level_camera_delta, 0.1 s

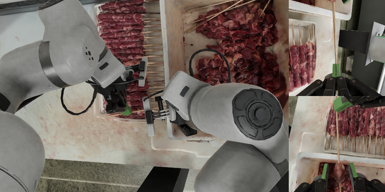R -105 649 -78, -47 88 -9, -20 -1 98, 44. L -242 648 -96, 15 71 -69, 14 -71 -69, 3. Camera 859, -28 96 -8, 96 28 0

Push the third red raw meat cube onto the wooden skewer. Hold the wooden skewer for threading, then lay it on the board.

R506492501500500499501 L500500500500500500498
